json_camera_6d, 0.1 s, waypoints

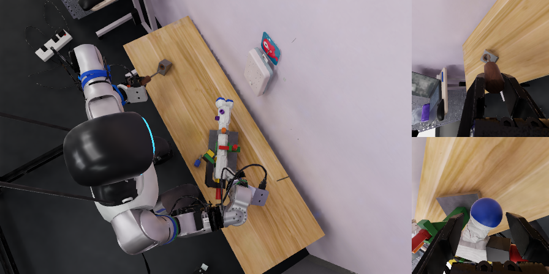R 96 145 969, 2 -11 99, -32 94 11, 60. L -222 -195 1050, 53 -52 67, 14 83 54, 22. Camera 1067, 0 -27 -96
{"right": {"position": [0.096, 0.145, 0.969], "rotation": [0.947, 0.320, 0.019, -0.320, 0.942, 0.105], "gripper": 0.060}, "left": {"position": [-0.222, -0.195, 1.050], "rotation": [0.836, 0.191, -0.514, 0.142, 0.830, 0.539], "gripper": 0.022}}

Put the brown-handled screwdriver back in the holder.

{"right": {"position": [0.097, 0.146, 0.969], "rotation": [0.947, 0.320, 0.017, -0.320, 0.941, 0.108], "gripper": 0.060}, "left": {"position": [-0.222, -0.203, 1.063], "rotation": [0.854, 0.177, -0.489, 0.145, 0.822, 0.551], "gripper": 0.001}}
